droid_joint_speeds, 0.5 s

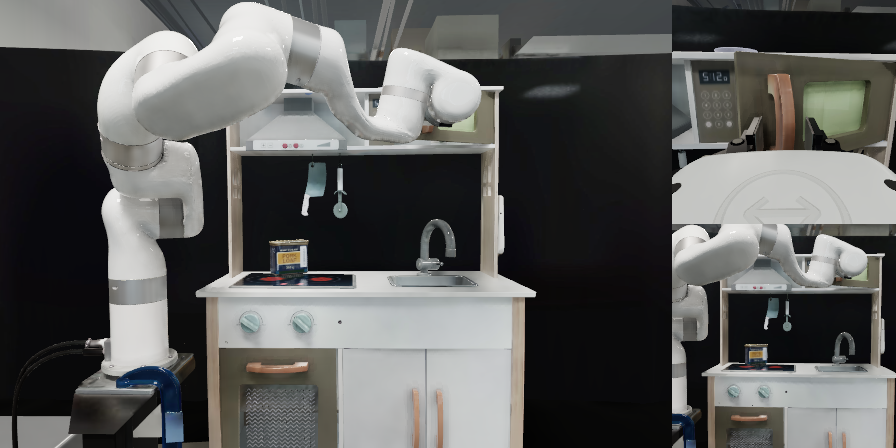R joints -65 48 86 82 54 60 -103, 558 196 645, 5 99 10, 100 -5 0, 41. Camera 374 -762 450, -2 100 -4, 100 2 -1

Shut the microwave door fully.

[-0.04, -0.09, 0.10, -0.13, 0.08, -0.15, -0.04, 0.55]
